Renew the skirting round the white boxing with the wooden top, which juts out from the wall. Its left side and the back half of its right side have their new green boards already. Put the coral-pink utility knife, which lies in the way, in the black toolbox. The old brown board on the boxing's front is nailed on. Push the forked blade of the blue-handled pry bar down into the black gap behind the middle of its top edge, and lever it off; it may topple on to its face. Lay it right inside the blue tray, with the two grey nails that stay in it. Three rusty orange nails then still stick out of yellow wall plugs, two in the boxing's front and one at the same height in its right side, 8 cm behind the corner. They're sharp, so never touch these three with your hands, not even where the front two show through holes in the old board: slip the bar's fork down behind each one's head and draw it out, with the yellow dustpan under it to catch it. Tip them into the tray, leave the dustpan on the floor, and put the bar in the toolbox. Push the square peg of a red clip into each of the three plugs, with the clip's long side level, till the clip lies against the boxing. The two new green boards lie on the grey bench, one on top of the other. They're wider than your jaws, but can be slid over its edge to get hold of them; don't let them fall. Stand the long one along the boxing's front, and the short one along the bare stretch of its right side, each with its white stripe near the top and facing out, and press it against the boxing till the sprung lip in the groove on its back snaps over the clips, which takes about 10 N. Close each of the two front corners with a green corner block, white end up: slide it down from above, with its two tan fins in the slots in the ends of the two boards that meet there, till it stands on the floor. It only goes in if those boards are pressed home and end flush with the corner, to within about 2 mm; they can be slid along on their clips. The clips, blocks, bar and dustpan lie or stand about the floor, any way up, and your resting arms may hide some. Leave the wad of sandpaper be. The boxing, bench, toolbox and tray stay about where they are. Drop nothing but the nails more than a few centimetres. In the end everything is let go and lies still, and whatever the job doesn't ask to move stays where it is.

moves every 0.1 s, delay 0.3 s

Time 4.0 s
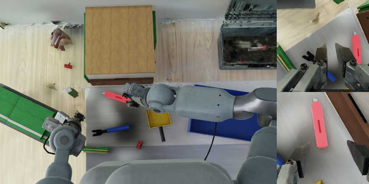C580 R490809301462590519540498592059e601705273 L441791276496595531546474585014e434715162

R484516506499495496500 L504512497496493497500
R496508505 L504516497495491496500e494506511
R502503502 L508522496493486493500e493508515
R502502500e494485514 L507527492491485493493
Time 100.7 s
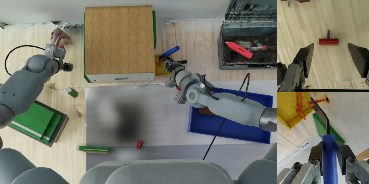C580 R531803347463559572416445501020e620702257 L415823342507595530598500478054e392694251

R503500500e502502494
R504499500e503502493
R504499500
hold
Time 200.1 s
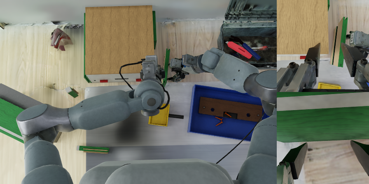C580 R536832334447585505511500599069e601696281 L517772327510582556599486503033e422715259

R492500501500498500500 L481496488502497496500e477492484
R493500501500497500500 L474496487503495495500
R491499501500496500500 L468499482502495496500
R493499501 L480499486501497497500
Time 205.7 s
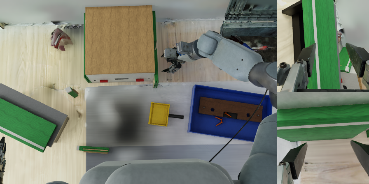C580 R528813338447585498497500600070e605687285 L368779253491544589528415545048e392662158

R509483496 L503511501
R511484496 L501503501
R511486497
R509489497e511496492
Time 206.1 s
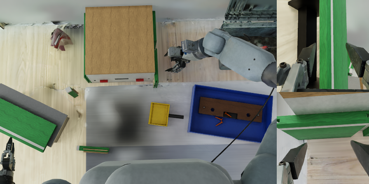C580 R531803337446584498497500600070e612681283 L371790252488542590520412544048e396673157

R508492498e509498493
R507493499
R507495498
R507495499
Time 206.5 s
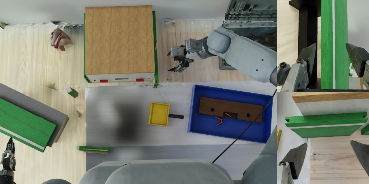C580 R533798336447585498496500600070e617678281 L371790252488542590520412544048e397674157

R507495499
R507495500
R507496500
R506499500
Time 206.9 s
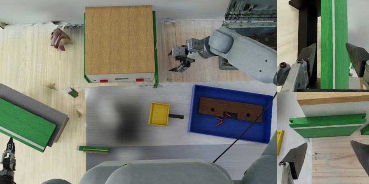C580 R534795335446584498496500600070e618677280 L371790252488542590520412544048e397674157

R506501500
R505501501
R505501501
R506501501
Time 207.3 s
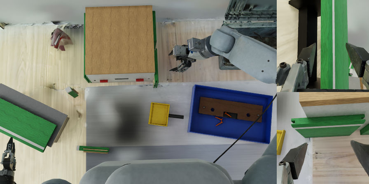C580 R535794335446584498496500600070e620676279 L371790253488542590520412544048e397674157

R505501501
R503501501
hold
hold
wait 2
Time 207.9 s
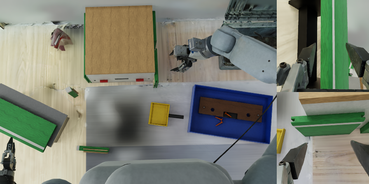C580 R536794335447585498497500600070e620676279 L371790253488542590520412544048e397674157

R495511491500504498500
R489521482500507496500
R483525472499507496500
R482525472498507496500
R480525472498508496500
R481523475499507496500
R479522482499504498500
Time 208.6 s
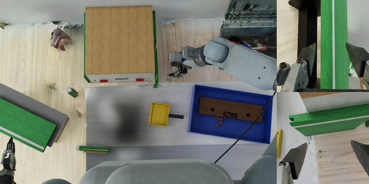C580 R533802330453588504508499600070e619679277 L371790253488542590520412544048e397674157

R478521491500502499500e485523499
R484516501e486518501
R490511508
R495505513
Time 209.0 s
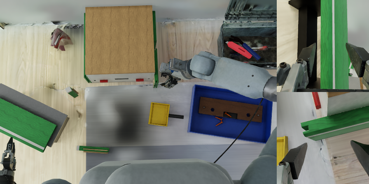C580 R526812322458591507516500599070e616685277 L371790253488542590520412544048e397674157

R498501513
R499499514
R498499516
R498499515
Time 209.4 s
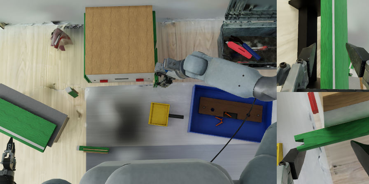C580 R523816325459591507516500599070e611690278 L371790253488542590520412544048e397674157

R498499515
R499499512
R498499507
R496499502500494501500
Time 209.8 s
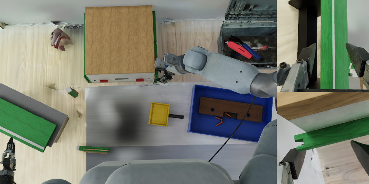C580 R523816330459591507516500599070e609690280 L371790253488542590520412544048e397674157

R494499501500487501500
R496500501500492500500
R495499501500499500500
R504480498500503501500
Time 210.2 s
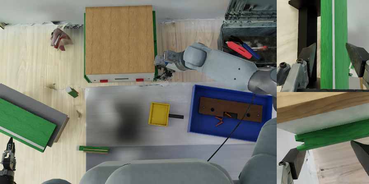C580 R523815332458591504510500599070e607689282 L371790253488542590520412544048e397674157

R514461495500505501500
R519451500501501503500
R514449503501495505500e531478485
R511467505501494506500e518489489
